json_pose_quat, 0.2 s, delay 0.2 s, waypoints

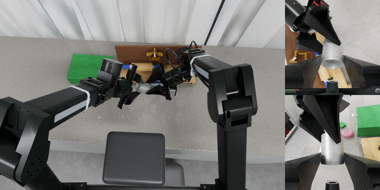R 391 -20 145, -20 86 -47, 97 10 -23, 46. L 385 9 162, 32 -60 -73, -70 37 -61, 46. Camera 90 -10 814, 37 2 -93, 0 -100 -2
{"right": {"position": [0.391, -0.020, 0.145], "rotation": [0.439, -0.616, -0.598, -0.264], "gripper": 0.046}, "left": {"position": [0.385, 0.009, 0.162], "rotation": [0.009, -0.425, 0.829, -0.365], "gripper": 0.046}}

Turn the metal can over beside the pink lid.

{"right": {"position": [0.390, -0.020, 0.145], "rotation": [0.439, -0.620, -0.594, -0.264], "gripper": 0.058}, "left": {"position": [0.387, 0.011, 0.160], "rotation": [0.015, -0.426, 0.829, -0.362], "gripper": 0.032}}
